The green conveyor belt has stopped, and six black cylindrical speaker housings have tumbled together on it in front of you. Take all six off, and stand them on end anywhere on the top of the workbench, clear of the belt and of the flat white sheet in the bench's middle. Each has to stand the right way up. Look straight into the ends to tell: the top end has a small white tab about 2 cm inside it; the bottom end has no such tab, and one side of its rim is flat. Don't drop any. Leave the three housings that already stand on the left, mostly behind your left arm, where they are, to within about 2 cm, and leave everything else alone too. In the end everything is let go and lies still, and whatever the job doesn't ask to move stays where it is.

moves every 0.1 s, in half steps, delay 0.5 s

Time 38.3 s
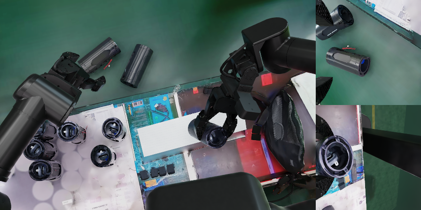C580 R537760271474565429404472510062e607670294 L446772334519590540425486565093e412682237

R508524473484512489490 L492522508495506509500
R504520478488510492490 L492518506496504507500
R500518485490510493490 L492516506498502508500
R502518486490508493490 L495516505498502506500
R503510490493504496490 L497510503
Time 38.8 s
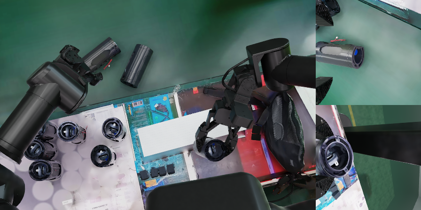C580 R538766262470555422405487528062e607675291 L443780339512593535432482571093e419682246

R500508492494504498490 L496508501497502503500
R500508494494506498490 L495510503
R500512492495506496490 L497510503499502504500
R500510494495504496490 L496512501
R498508493494504498490 L498512501499502504500
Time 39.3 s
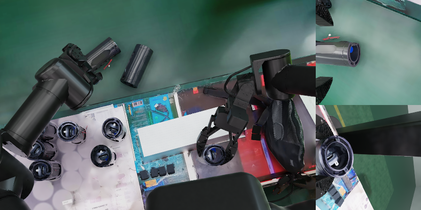C580 R539771259467551421407496536062e606679289 L442783340508594533435480573093e423682250

R499504496 L496508501
R500500494 L498504499
R499498498
R499498498
R499498498
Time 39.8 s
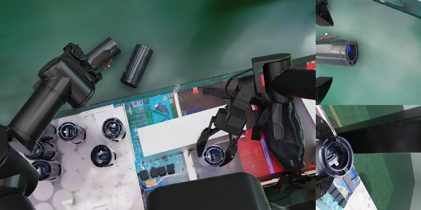C580 R539773259465549420408499540062e605681288 L441786341506594532437479575093e425682251

R497496495
R497496495
R499496496
hold
R499496498
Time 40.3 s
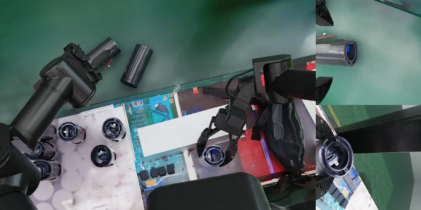C580 R539774259465549420408500540062e604682288 L441786341506595532437479575093e426683252

R499496498
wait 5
R500504500 L499510504
R500508500 L498520506
R500512500 L498532508
R499510498 L498542508
R499510498 L496546505
R499508498 L495544503
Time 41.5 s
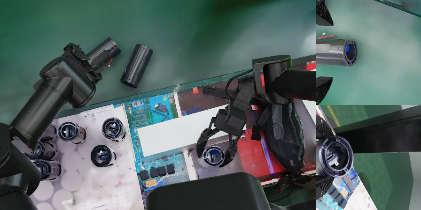C580 R539773258464548420408499540062e604682288 L441787341506595532437479575093e428683252

R498508499 L495538503
R498506499 L498532501e552502523
R498504499 L496522499
L489510503
R498502499500500500527 L493504502499500502460
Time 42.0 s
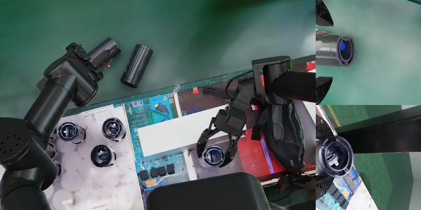C580 R539776258465548420408500540062e603684287 L441796344506594532437479575093e436685256

R496502499500500500527 L500502500498500499460
R498502499500500500525 L500500500498500499460
R501502498500500500512 L500500500500500500460
L500500500502500501468
L502500501500500500468
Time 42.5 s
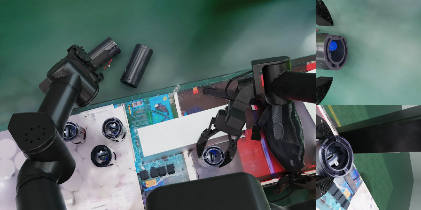C580 R539777258465548420408500540063e602685287 L440800345506595532437479575089e444686259

L502500501500500500468
hold
R503496505 L502486499
R505490512 L502472499
R509482521499502502500 L520454495
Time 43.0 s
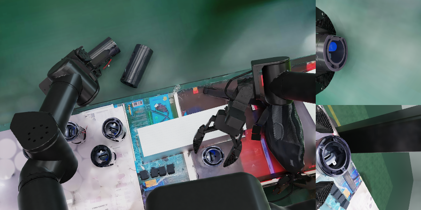C580 R539776258464548420409499540089e602685287 L440800344506595531437479575063e444686259

R509478526501504504500 L540444492503500497490
R512476530502508507500 L554444484504490493490
R512472532501510511500 L557446481507482491490
R512472532499512512500 L563452476509478490490
R514474531499514512500 L561458474511478491490
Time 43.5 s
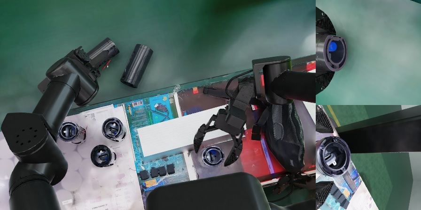C580 R539774260464547420409499541089e603684287 L440796343504595531436479574063e437685257

R517476530497514510500 L562462472511480489490
R516476532495514509500 L563464470511482489490
R514478533496512507500 L561466469511484489490
R516480533496512505500 L563468468512484487490
R513480535495514503500 L562470465514486487490
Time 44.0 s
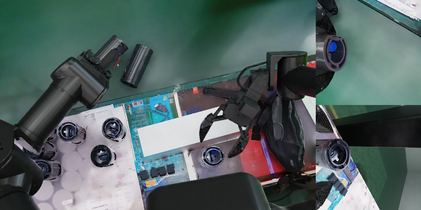C580 R542767267452543423413490549089e607682286 L452784337503593537424478562063e427685249

R515484535495514503500 L562474464514490487490
R513486535494512500500 L563478462514494487490
R511488536494512498500 L560478463514494487490
R508486540492512498506e511502491 L561480461514496487490
R507488541493512496506e511502491 L563482462515500485490
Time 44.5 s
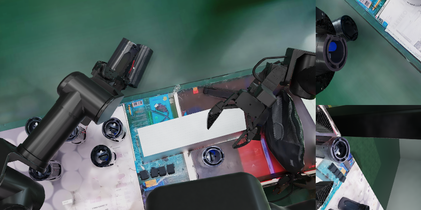C580 R544761276441536428421487559089e609683284 L467776329505588547414479547063e425693238

R501488542493514496505 L561484459515502485490
R501488542493514494500 L560486457515504485490
R499490541492512492500 L562490455515506485490
R496488545493512490500 L563492453515508485490
R492488543493512490500 L564496451515512483490e482496460
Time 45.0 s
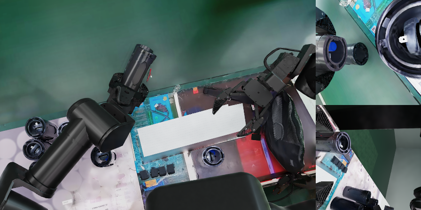C580 R547757285433532433427491568092e611683283 L482771320512581558410483541063e426700225

R490488543493514488500 L564498451516514482490e479492463
R488492536493512488500 L559500452514518481490
R487492530493508488500 L562502451514520481490
R485492523493508488500 L557504452514520481490
R484492520494508490500 L555508451512520480490
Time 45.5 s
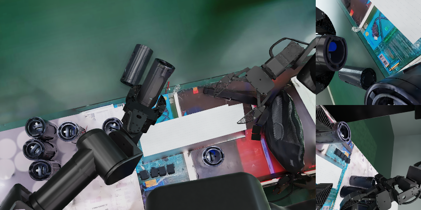C580 R546755295428533438435502576095e612680284 L497769310525570567411489545063e424702213

R490496512498504493500 L531506469506512487490
R490498506498502493500 L525506476505510489490
R491498504498504493500 L529502479508512488490
R491498504 L525506476505512489490
R492498498499502496500 L521502483505510491490
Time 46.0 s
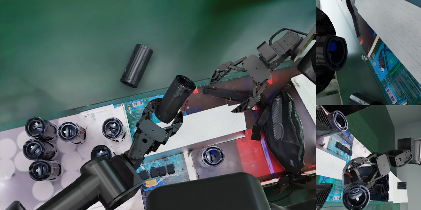C580 R542753302427537443444513581095e614675286 L512769299548555569419497558063e421701206

R491500495497502495500 L520498489505510491490
R492498498497502495500 L520498489504508493490
L510500493503504497490
R498500499 L512496493502504494490
R497502497499502498500 L515496492502506494490
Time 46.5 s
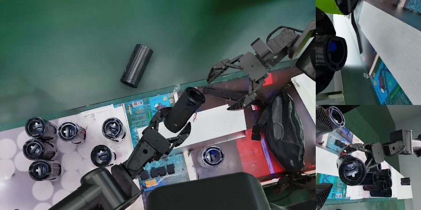C580 R539753303427540445447517583095e615672287 L518771294559547566425501566063e421702203

R495502496 L515496492504506495490
R495500496499502498500 L514494496503504497490
R495500496 L511492497501502496490
R497500497 L509492498
L506492500
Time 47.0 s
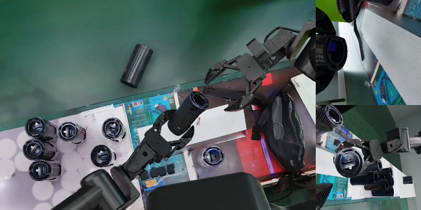C580 R538753302427540445448520583095e616671287 L521771291564543563429503570063e422702203

L504494499
L504494499
L504494501
L504494501
L504494501
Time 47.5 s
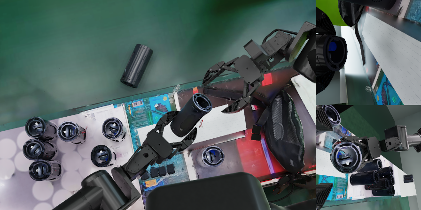C580 R537753302427541445449520584095e617670287 L523771291566542562430504571063e422702203

L502494501
L502494501
L502496501
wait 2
R491502493
R481504486
R467506476
R458506472501498498500
R455506469
R454502470
R463504475
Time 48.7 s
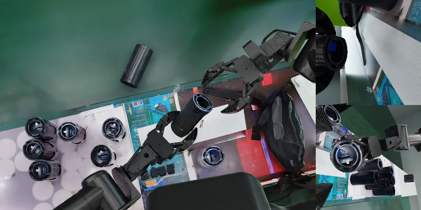C580 R535754301427541446450521584095e617670288 L523770290566541562430504571063e422702203

R469502479
R479502486
R484500489
R491500493498500501460
R495500496499500502460e502508494
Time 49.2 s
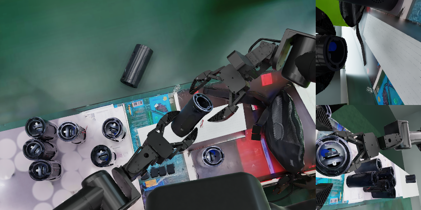C580 R525756294427542446449521584095e615670288 L523770291566541563430504571063e422702203

R499502498500500500460
R498500499500500500460
R498500499500500500469
R498500499498500499469
R498500499498500499469
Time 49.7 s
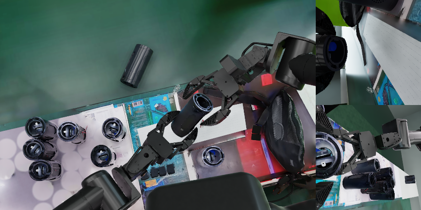C580 R522756292427542445449521584072e615671289 L523770291566541563430504571063e422702203

L501500498500500500526
L500500500502500501526
L498500499500500500523
L495508496498500501510
R505488504 L485502487
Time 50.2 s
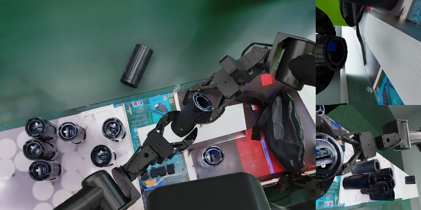C580 R522756292428542445449521583062e615672288 L523770291566541563430504571063e422702203

R514478510 L476494481498500506500
R530468519 L460486472494502515500
R542464520 L451478467489504524500
R554468513 L441476488490504528500
R560472507504502501490 L437478509490504528500
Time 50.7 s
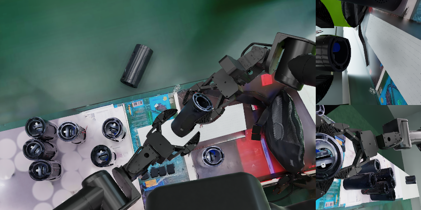C580 R523756292428542445449522583062e616671288 L523768290567540563431504572088e421701203

R559484498513500491490 L436492534490500528500
R557494491520498481490 L442502550489498526500
R543494489525498478490 L448510558487496523505
R537496488527500477490 L452514561488494521505
R535500481527500478490 L454520562488492520506
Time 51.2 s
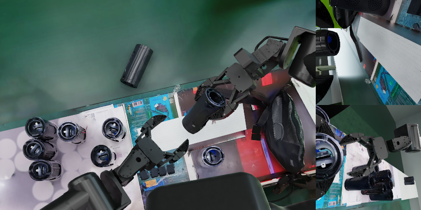C580 R534749295427542445449521584062e623665285 L511764285560557556433497574088e413694204

R536502477527500478490 L454522562487490517500
R536512469525502478490 L454524562486488513500
R533516464527504478490 L454524562485486510500
R531524457524506482490 L454528560483486508500
R528526452521508483490 L456526560482484505500
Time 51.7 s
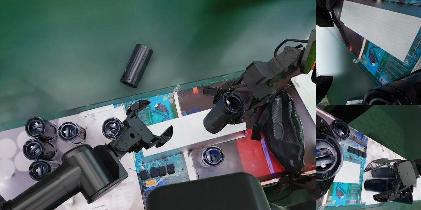C580 R546750291439567456452513587062e634654276 L500767297545574550432492573092e413693214

R523534446515510485490 L453530557481482503500
R518536443511512491490 L453528557479482500500
R516542444506514493490 L451530555478480498500
R514544444502518494490 L453530555479480494500
R506526462499510498490 L466520532487486496500
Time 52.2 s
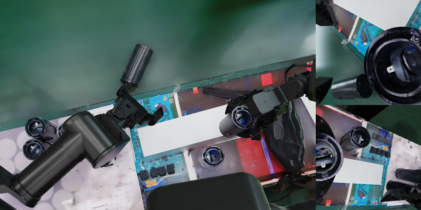C580 R555757284453585477458501591062e642648265 L491773312535583543425497566094e419694227

R501522467496506499490 L467518528487488496500
R498524477498508501490 L472520525483488493500
R503524476498508501490 L470516527487488496500
R503522482 L476514520489490495500
R501522488498502499490 L479516515489490495500
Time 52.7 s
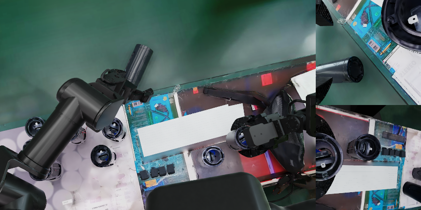C580 R559766272456589487469498595062e644648260 L482779324532588535416509554094e426694239

R501520490 L477514514491490495500
R499516496 L482512512493494496500
R499514498 L483510510492494498500
R501514498 L483512508492494498500
R501510498 L489508503494496498500
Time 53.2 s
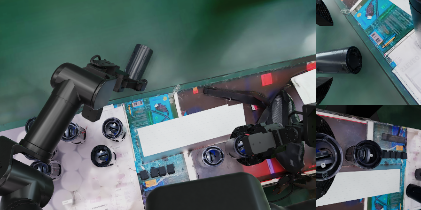C580 R559771268455589488474499596062e644650261 L478783329535589528413520546094e430692245

R501510498 L487510503496496499500
R498512499 L489512503494496498500
R501510498 L489512501
R501504498e502506492 L492506500
L494502498
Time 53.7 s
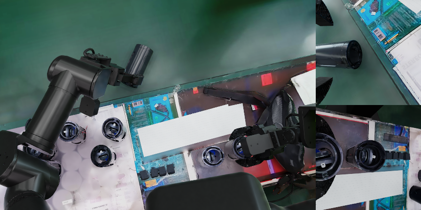C580 R559775268455589488474500596062e642652263 L475784332537589525412525541094e433690250

L492502498
L495504496
L493504496
L493504496
L493504496
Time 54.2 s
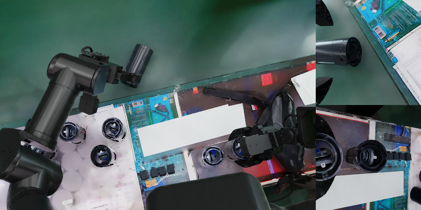C580 R559776268455588488474500596062e642653264 L475786333538589524412527539094e435689251

L493504496
L493504496
L497502497
hold
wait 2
R500504500 L502510501
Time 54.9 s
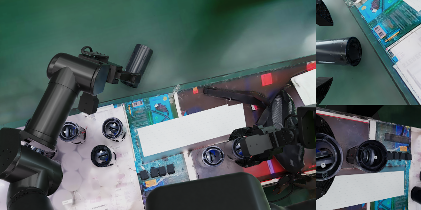C580 R559776268455589488474500596062e642654263 L474786333538590524412527539094e435689252

R500508500 L506518502
R500512500 L513530499
R496512499 L515540500
R499510498 L515544498
R499508498 L513542497
R499508498 L511534497
R496508499 L509528496
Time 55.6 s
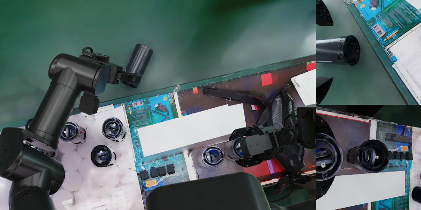C580 R559777268455589488474499597062e642654264 L475789334537590524412527539094e437690253

R498504499 L507520498
R498502499 L504514499
R499502498499502502527 L502508501498498499460
R499502498499502502527 L500502500500498500460
R501502498498500499524 L500500500500500500460
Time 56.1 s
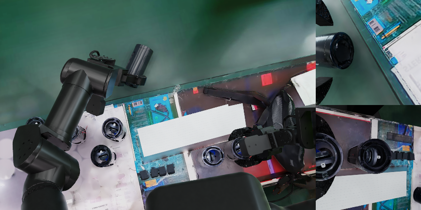C580 R559779268455589488474500596062e641655265 L478797334537590524412527539094e444691255

R502504499501500498511 L501500498500500500460
R502502501 L499502498500500500468
L501502498500500500468
L501502498500500500468
hold
